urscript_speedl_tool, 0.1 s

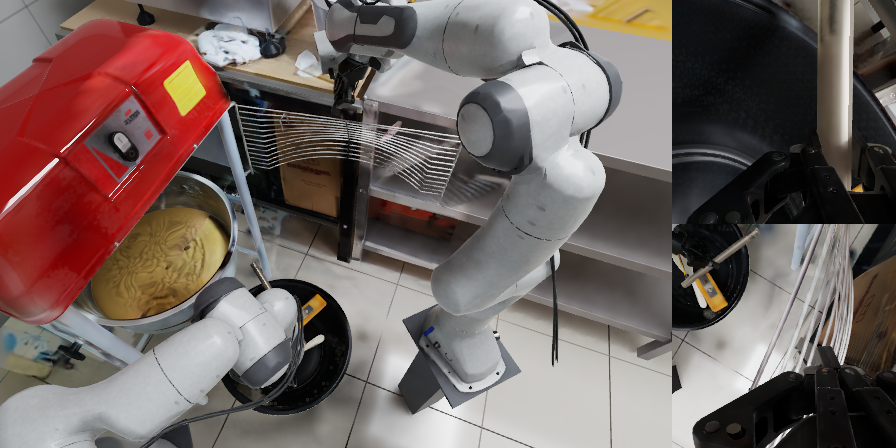R 0 680 835, -31 95 -4, -17 -1 99, 0. L -198 1305 537, 20 53 82, 75 -63 23, 24. Camera 1598, 0 83 56, 100 0 0

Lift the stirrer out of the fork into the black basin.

speedl(in_tool([0.000, 0.000, 0.000, 0.00, 0.00, 0.00]), a=5) # right
rq_move(255) # right
speedl(in_tool([0.000, 0.000, 0.000, 0.00, 0.00, 0.00]), a=5) # left
rq_move(254) # left
